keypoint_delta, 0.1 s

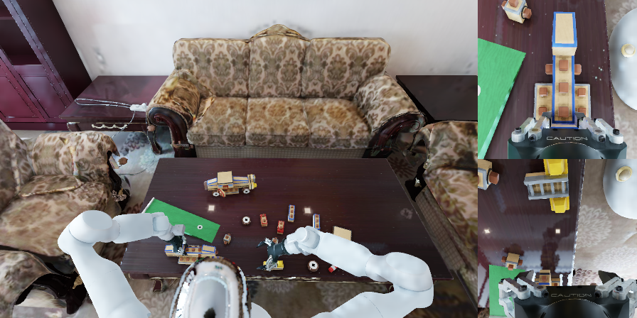R 54 1131 470, -71 71 3, -5 0 -100, 100. L -297 1222 542, 28 96 -1, -5 0 -100, 31. Camera 1262, -2 71 70, 100 3 0

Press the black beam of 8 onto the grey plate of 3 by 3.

R500500500500500504500500495 L500497501502500532499500469
